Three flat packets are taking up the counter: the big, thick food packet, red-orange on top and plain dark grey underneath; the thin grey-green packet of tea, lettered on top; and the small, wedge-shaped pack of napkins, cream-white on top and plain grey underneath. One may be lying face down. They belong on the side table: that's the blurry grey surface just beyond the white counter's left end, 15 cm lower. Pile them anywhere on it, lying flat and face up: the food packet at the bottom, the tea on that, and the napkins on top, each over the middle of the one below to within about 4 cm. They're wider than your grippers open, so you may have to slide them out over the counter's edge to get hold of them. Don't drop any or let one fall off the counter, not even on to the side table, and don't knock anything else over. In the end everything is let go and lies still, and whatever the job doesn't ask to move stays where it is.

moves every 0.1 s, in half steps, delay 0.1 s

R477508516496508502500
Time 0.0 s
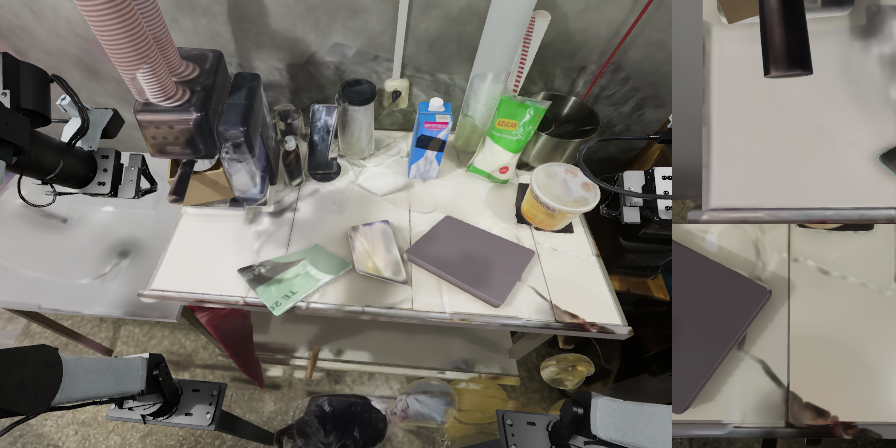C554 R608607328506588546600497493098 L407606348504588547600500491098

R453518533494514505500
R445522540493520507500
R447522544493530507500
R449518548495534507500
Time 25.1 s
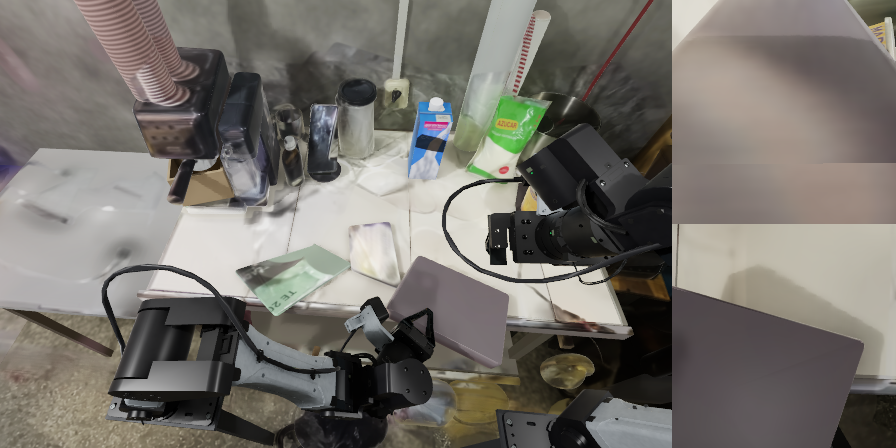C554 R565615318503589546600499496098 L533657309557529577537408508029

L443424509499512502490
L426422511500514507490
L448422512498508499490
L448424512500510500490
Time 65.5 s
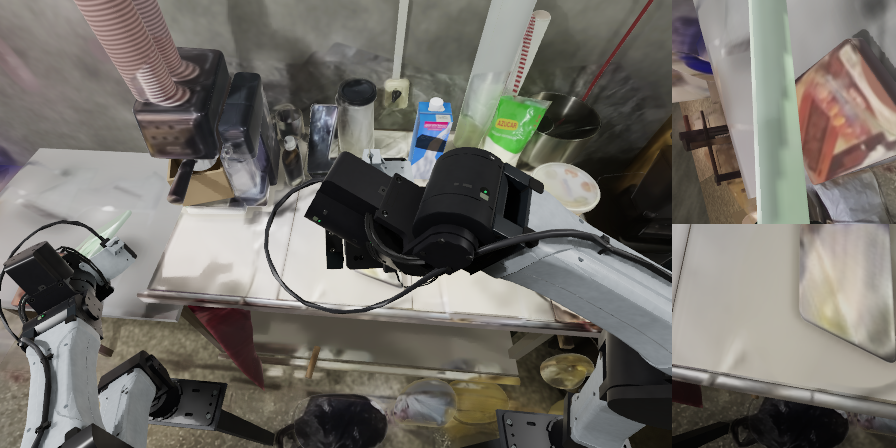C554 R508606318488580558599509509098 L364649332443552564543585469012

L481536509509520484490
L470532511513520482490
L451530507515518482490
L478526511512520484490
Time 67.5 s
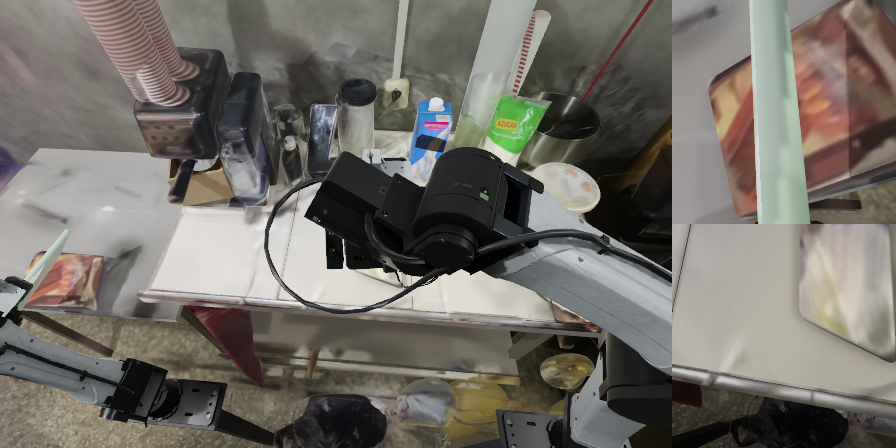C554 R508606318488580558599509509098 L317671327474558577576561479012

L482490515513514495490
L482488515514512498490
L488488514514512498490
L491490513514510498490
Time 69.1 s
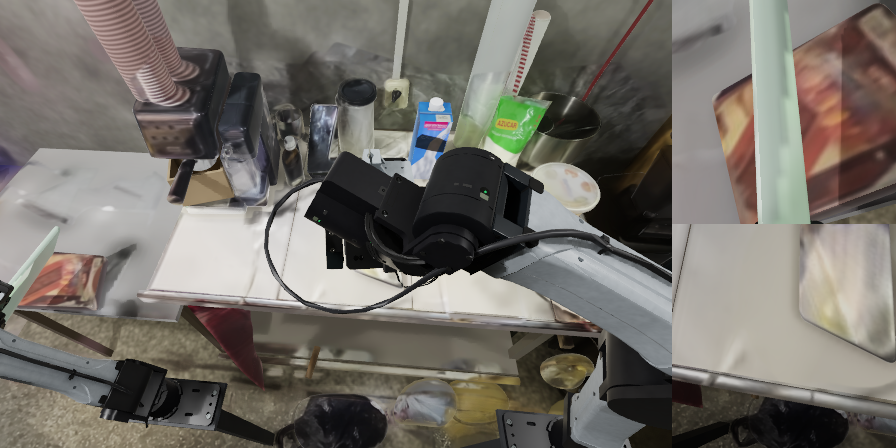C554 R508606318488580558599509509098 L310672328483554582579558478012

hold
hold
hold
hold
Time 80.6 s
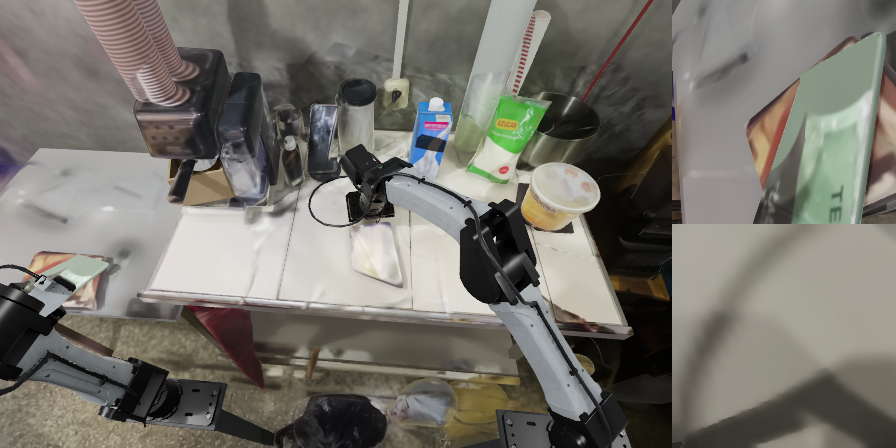C554 R513680386495591542599500512063 L337666329465549580556579476062

R507520483493500495500 L535484495489482502500
R507520476493500495500 L533490494490482500500
R507520469493500495500 L545494495487484498500
R509522462493500495500 L563486498487484498500
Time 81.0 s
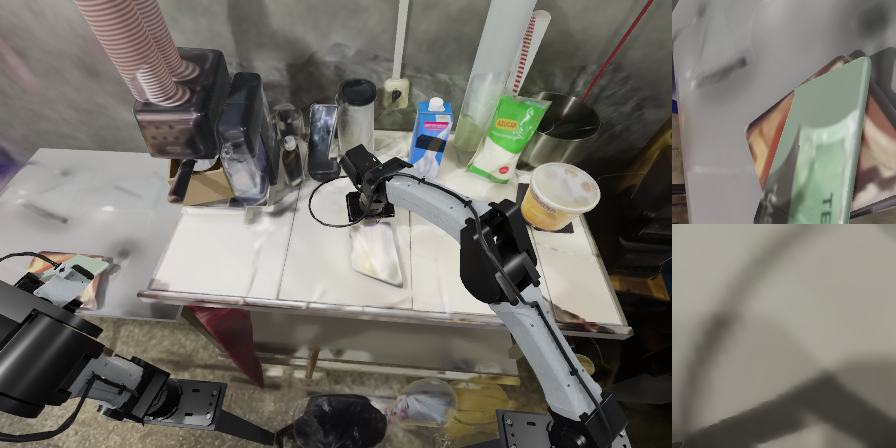C554 R513680386495590542599500512063 L347662331461552576556579475062

R511522464492500494500 L533486494490484503500
R513522458491504496500 L532490493490486503500
R513522453491506496500 L545496492488490499500
R514522446489508495500 L561488497490494500500
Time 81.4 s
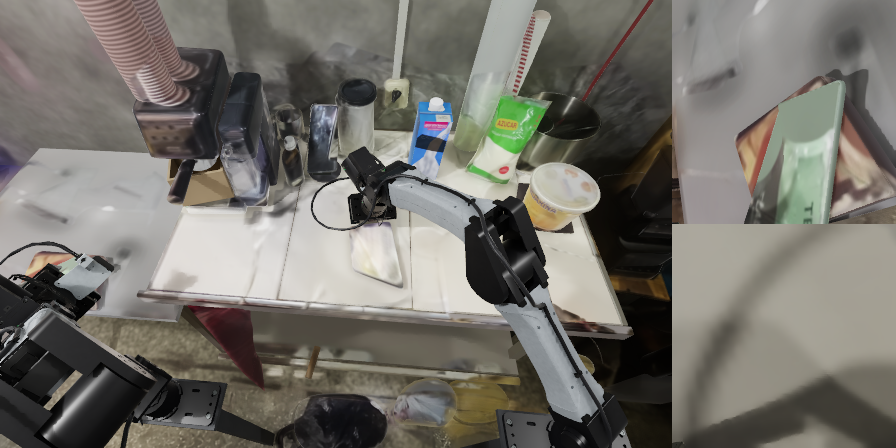C554 R514680384495590543599500512063 L358658332461555574556578472062

R509522453491508496500 L534488497493492503500
R505520447492512497500 L534492497492492501500
R505520440492514497500 L544498497490496500500
R507520431490518498500 L559488500492500501500
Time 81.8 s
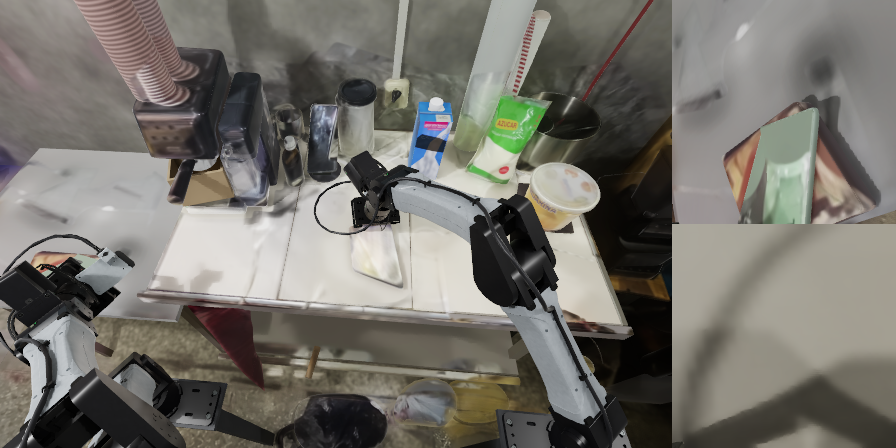C554 R516680381497590543600500508063 L370655333464557574555577468062

R503520441490514498500 L533488499495496504500
R502520438492514497500 L532488500495496504500
R503520433492514497500 L542488500493500503500
R505520427490516498500 L558482504495506504500
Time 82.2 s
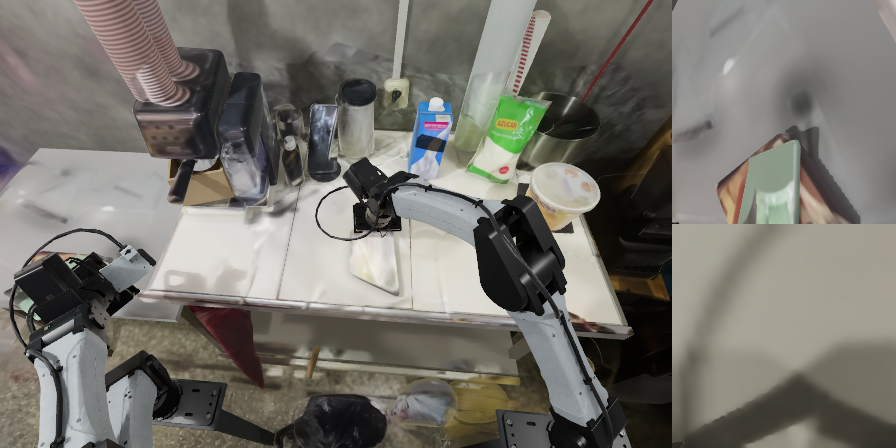C554 R517680376500590543600500501063 L381654334469558575552576462062

R501520440491512499500 L529476504
R501520440492514497500 L529470508501502506500
R502520435492516497500 L539468508501506506500
R502520428491516499500 L558462511502514504500
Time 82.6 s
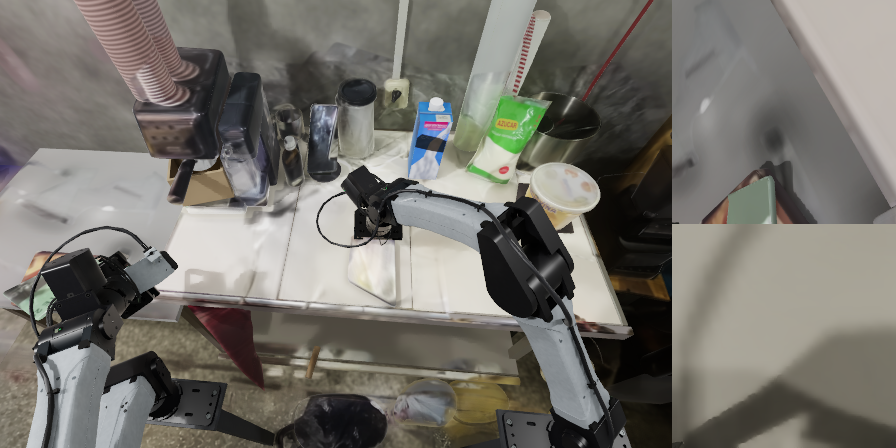C554 R518680371503590543600500494063 L393655334477561576549574455062

R500520437491512499500 L534462511504506505500
R501520440492512497500 L532464510505504506500
R500518441492512497500 L543466508505508506500
R499518436491512499500 L560466508507514505500
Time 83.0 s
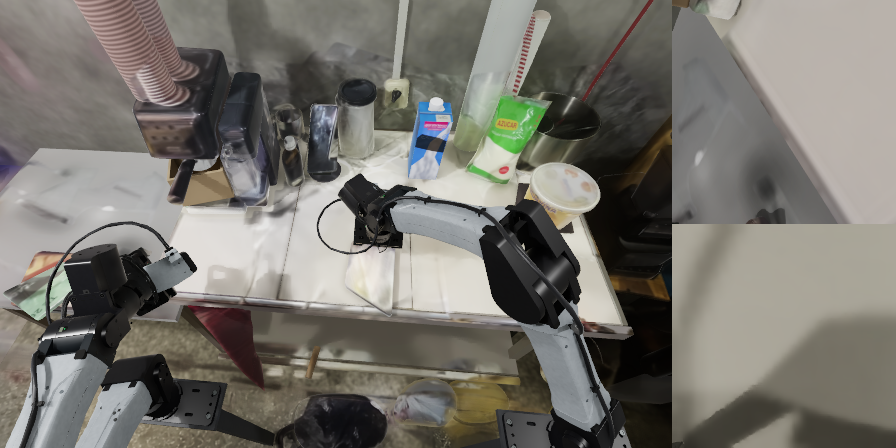C554 R518680367506590543599500487063 L404653335488562578542574448062

R499518443491510499500 L535464510507504505500
R499518443491508499500 L534468507509504504500
R500518444491510499500 L544470504511506505500
R500518441490510498500 L559472503511512505500
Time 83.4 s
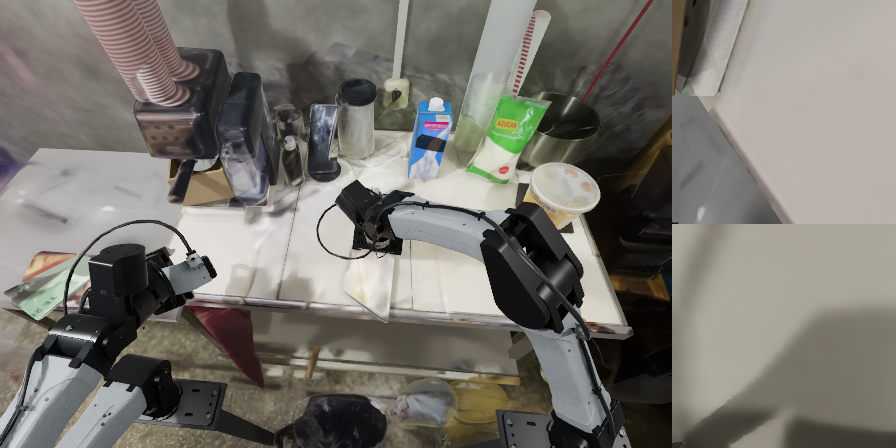C554 R518680363508590543598500482063 L416652335499561579534575443062

R498518447490508498500 L531476505509502504500
R499516453490504500500 L531478505511500505500
R498518457490502500500 L545482502511504505500
R498518457490500498500 L563486498513508506500
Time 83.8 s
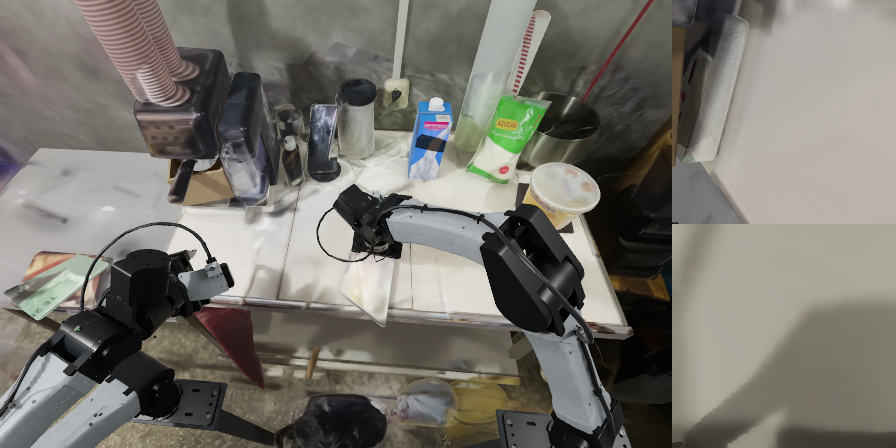C554 R518680361510590543598500478063 L428651333510558581527577442062

R499518460490500498500 L533490501511498505500
R499514467490500498500 L530494499513496506500
R500512473490500500500 L539498496515500506500
R500508483491498499500 L555508488514506508500
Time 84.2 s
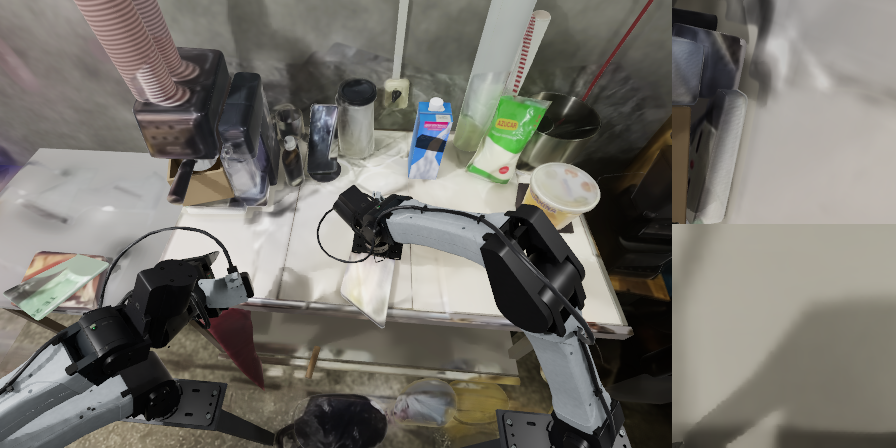C554 R518680361510590543597500478063 L439649331519554582521580443062

R500508483491498499500 L529510494511498508500
R501496488491498499500 L527510492514496508500
R502486494491498499500 L540508489518498505500
R500474503 L553512481521502508500
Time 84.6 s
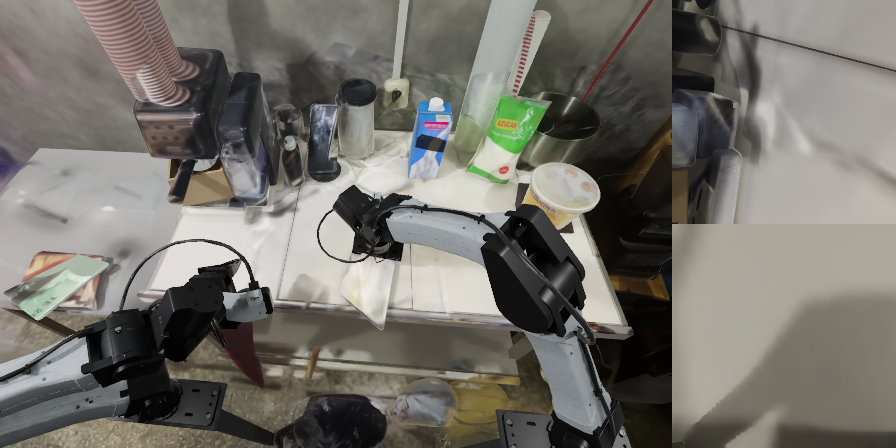C554 R519680360511590541597499478063 L448651327526550582516582445062

R496474512 L529510491517496507500
R493450517 L526508491520494507500
R495430514 L536506486524496504500
R496412517506498502500 L552514478524502507500
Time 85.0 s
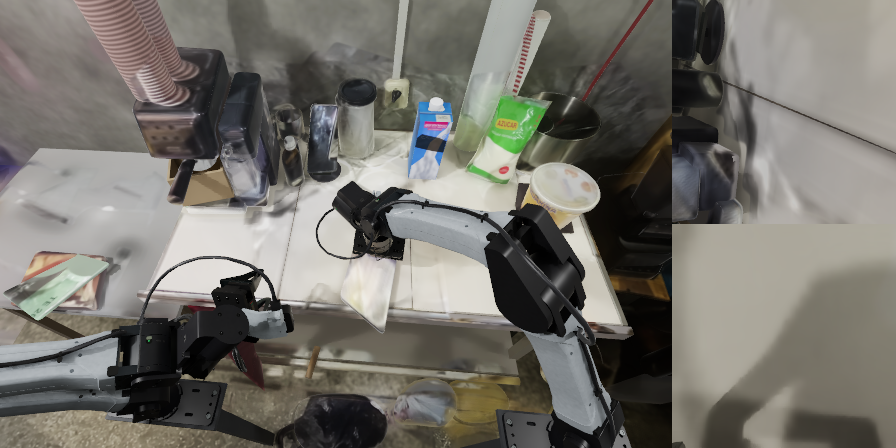C554 R519678357511593536598497478063 L459653323533545583511586449062

R495422518509498504500 L527512490520496509500
R495416507511496505500 L527510490521494508500
R500406490511494505500 L538508485523496502500
R498384482513492506500 L552516478525500506500
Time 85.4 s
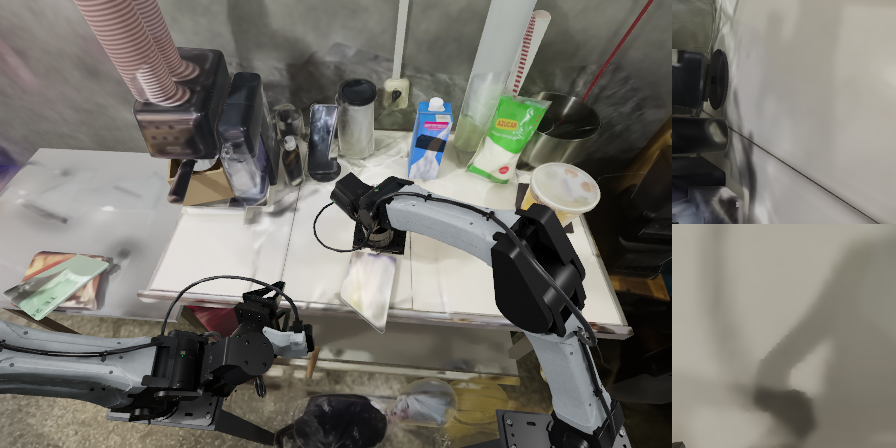C554 R520672356513593533598494479063 L470656317539538584507590456062

R497394490516494509500 L530512489521496508500
R494404477514490508500 L530512489523494509500
R496416461511488505500 L545506485525494503500
R503418443509486501500 L559514475527496507500
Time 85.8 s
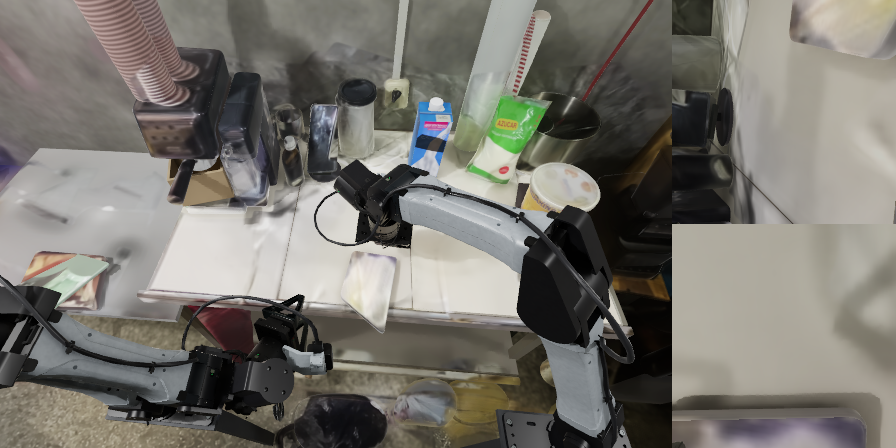C554 R520661354510593536598497481063 L479660312543531585506593463062

R503430458509488501500 L544502487523494506500
R504432456509488501500 L544504487524490504500
R510436451507488500500 L551510482526488501500
R511430439506486499500 L563520473527488504500
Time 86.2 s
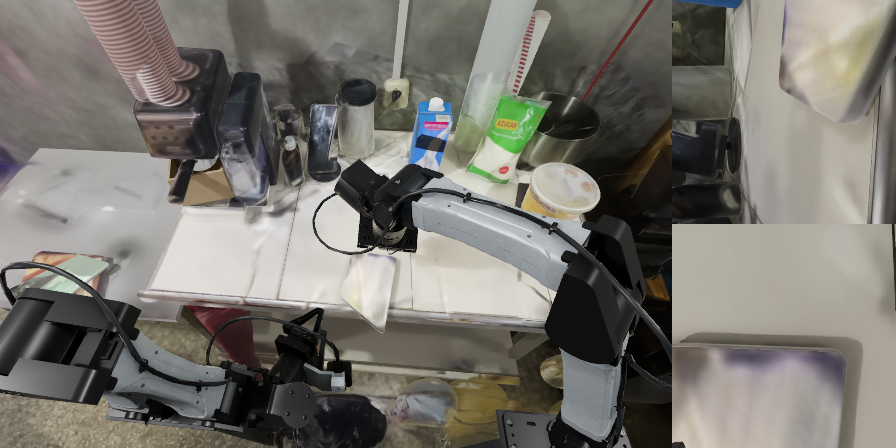C554 R520653346507592538599498486063 L488664307545525586505595470062

R507436456509488501500 L539514486523488506500
R507436456509488504500 L539514486524486504500
R511438449507488500500 L546520483527484504500
R511432439507486500500 L557532474527484507500
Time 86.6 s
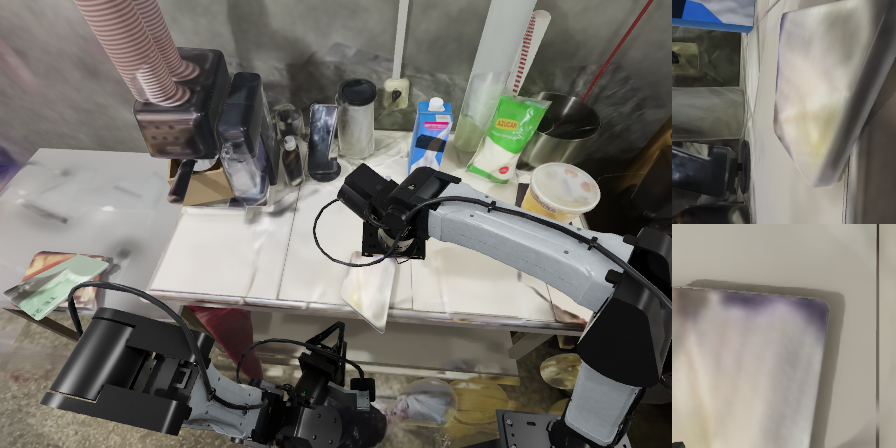C554 R521646338505592538600498491063 L497668302545518588505597478062

R507440456508488503500 L535524485523484509500
R509440455508490503500 L535526493524484512500
R513442450507490500500 L542532496524484514500
R510440444507488500500 L549544493524484522500
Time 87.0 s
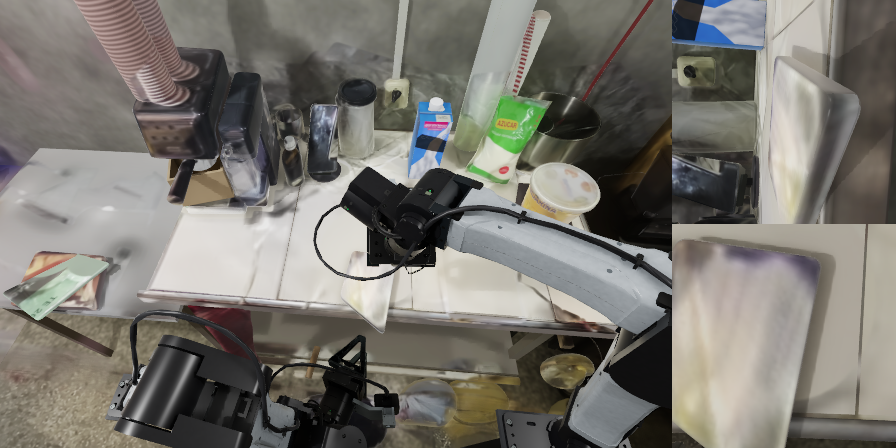C554 R522639330502592539600499497063 L507673298543510590506599486062

R509444455509490504500 L532538496523486523500
R513448465509494504500 L513520502516486516500
R513454468509496501500 L497514505513488516500
R512458469507496500500 L491508506509488509500
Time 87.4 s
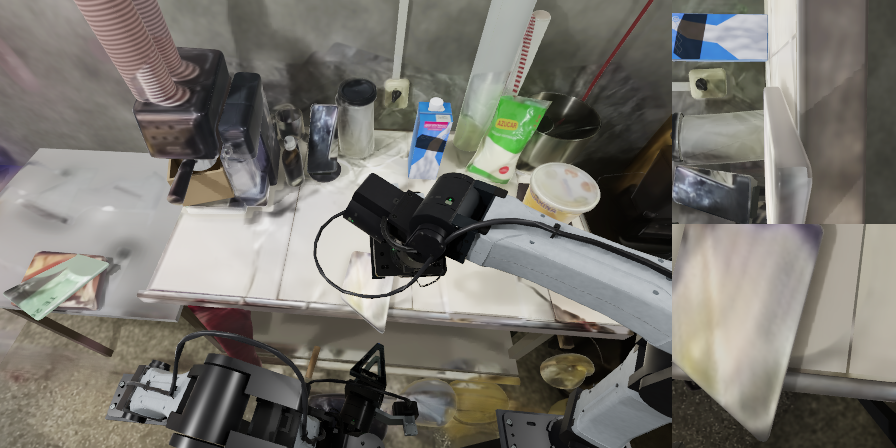C554 R522633322500592539600499503063 L513677297540507591499600493062

R509458477509496504500 L494506505507490505500
R509456484511498505500 L494506505508490503500
R509456484511498505500 L494506505506490502500
R509458484509500504500 L492510504505492506500
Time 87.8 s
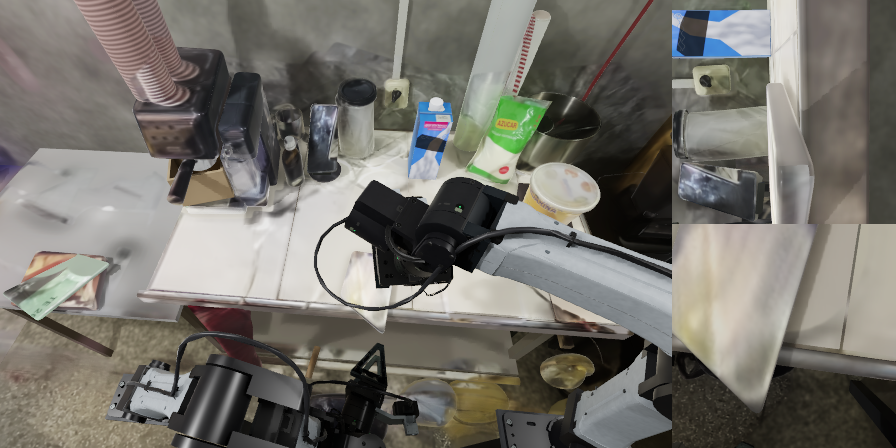C554 R523631318499592538600498506063 L513677297539506592499600494062

R508460489511500505500 L492506504504494505500
R507456490511500505500
R507456493513500506500
R505458496513500506500
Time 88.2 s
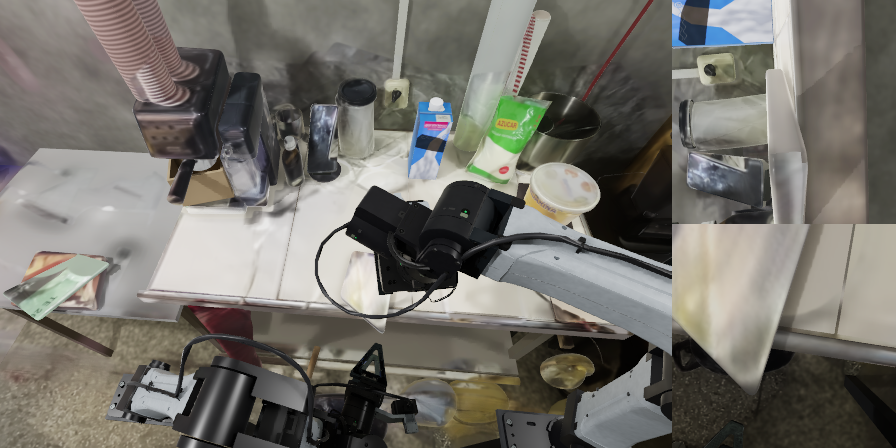C554 R523630315500593537600497508063 L512678298536505593496600497062

R504460501513502506500
R505462503513502506500
R504462505513502506500
R504462505513502506500
R504462505513502506500
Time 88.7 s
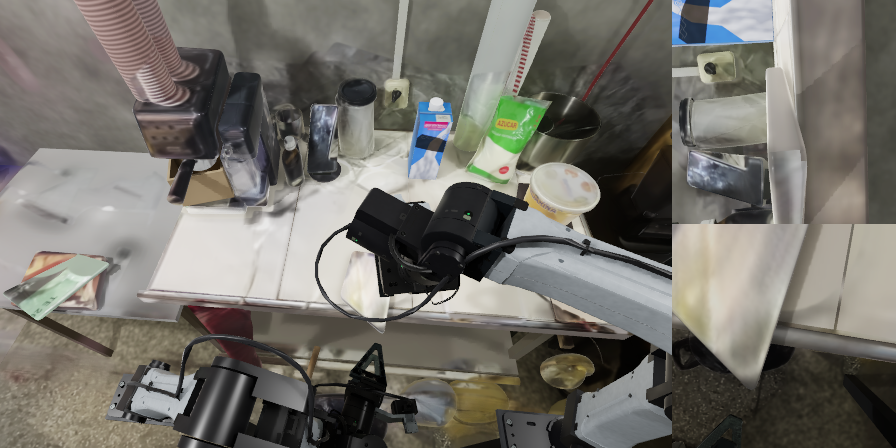C554 R523630315499593538600497508063 L512678298535505593496600497062

R505468503510502507500
R503478502507502505500
R502492501
hold
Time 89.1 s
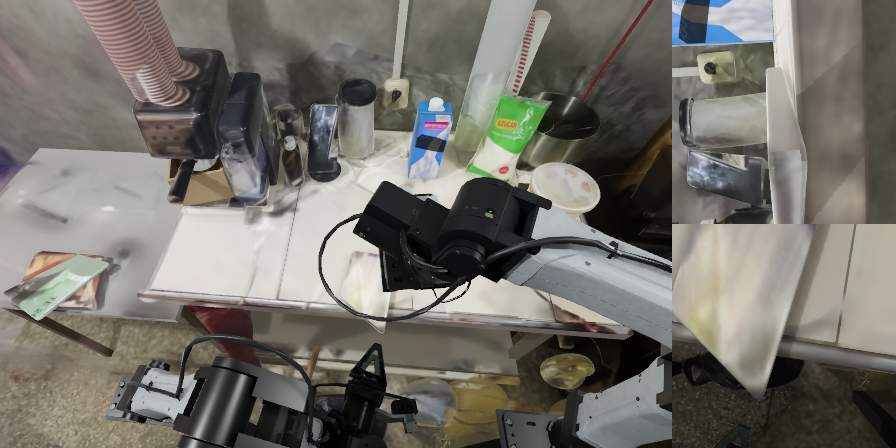C554 R524625315497590542600500507063 L512678298535505593496600497062

hold
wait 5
L501500523498496499500
L499500546498490499500
L500500542500492500500
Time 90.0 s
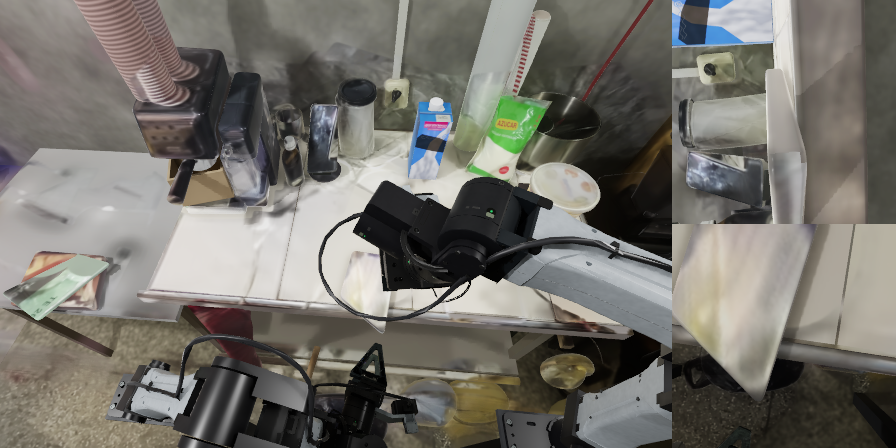C554 R524625315497590543600500507063 L512678298535505593496600496062

L502502550500488500500
L502504546501488506500
L504502547501488506500
L502502536502490504500
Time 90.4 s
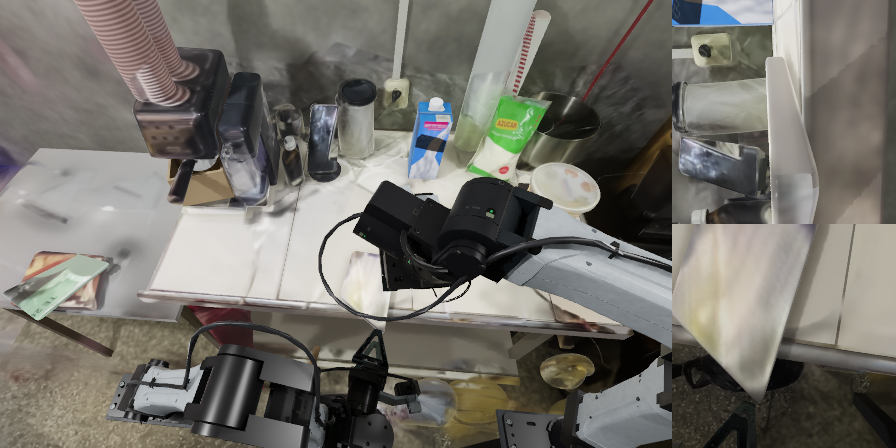C554 R524625315497590543600500507063 L513678305530505595499600496062

L502504528501492506500
L502504526501492506500
L502500528500492503500
L499500529500492500500
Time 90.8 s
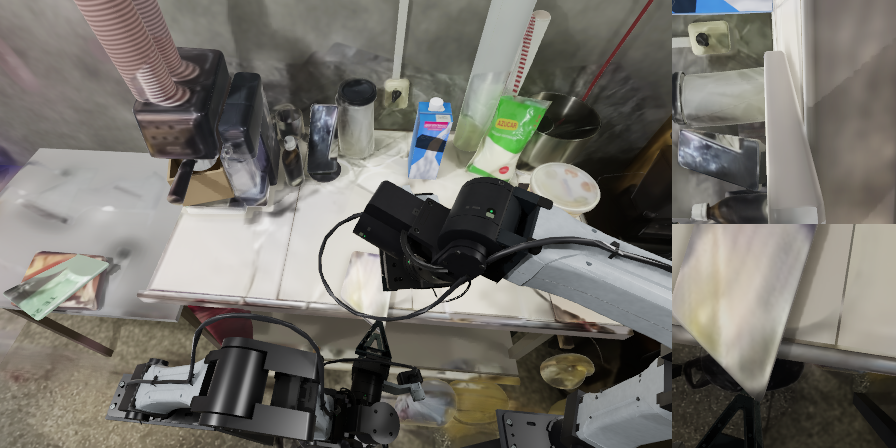C554 R524625315497590543600500507063 L514678309526505597498600496062

L499504526500492503500
L499504526499492504500
L500502524499492504500
L498500520500494500500
